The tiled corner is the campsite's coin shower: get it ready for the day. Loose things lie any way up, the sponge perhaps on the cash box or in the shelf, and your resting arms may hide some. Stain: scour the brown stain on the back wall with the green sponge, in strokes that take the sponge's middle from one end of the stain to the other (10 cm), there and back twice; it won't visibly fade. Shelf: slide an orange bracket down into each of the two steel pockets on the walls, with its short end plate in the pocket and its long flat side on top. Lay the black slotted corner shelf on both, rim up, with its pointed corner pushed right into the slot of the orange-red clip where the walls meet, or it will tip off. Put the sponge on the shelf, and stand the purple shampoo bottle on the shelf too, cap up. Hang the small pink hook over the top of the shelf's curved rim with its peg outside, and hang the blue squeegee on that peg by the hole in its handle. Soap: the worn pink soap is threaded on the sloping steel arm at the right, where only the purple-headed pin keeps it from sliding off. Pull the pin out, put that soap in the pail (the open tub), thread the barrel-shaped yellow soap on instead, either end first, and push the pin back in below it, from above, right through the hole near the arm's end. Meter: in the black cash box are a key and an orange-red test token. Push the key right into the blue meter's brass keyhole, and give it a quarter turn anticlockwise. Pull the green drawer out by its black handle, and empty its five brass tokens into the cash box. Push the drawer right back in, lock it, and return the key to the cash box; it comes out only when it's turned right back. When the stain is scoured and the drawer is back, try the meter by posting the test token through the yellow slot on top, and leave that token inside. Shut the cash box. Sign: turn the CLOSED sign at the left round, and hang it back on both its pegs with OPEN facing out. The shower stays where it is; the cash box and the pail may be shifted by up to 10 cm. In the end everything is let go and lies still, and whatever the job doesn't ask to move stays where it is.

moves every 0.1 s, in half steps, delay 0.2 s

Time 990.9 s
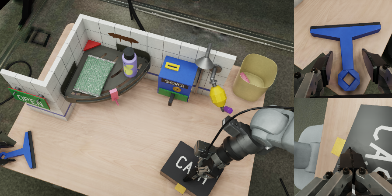C564 R527735289437571467511549586000e617614272 L394744314567571520529500404043e378633241

L508506501500500498460
L504504502500500498460e504514496
L500502502500500500468
L500500502500498500482
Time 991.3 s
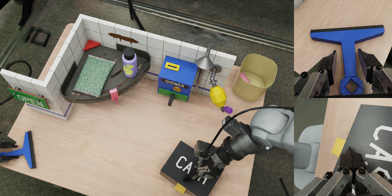C564 R527735289437571467511549586000e617614272 L395745315568570520528500404026e379635241

L500500500500498500482
L500502498500500500482
L502502500
hold
